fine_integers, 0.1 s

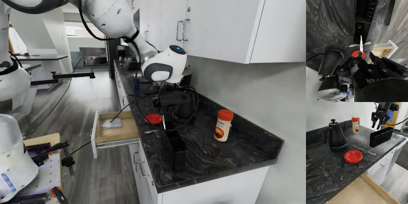R 632 5 381, 13 40 -91, -95 31 1, 40. Camera 202 -582 710, 49 79 -37, 85 -53 2
63164,511,38148,-16222,22420,3689,4025

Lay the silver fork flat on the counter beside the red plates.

63732,-256,38304,-16839,21971,3753,4006
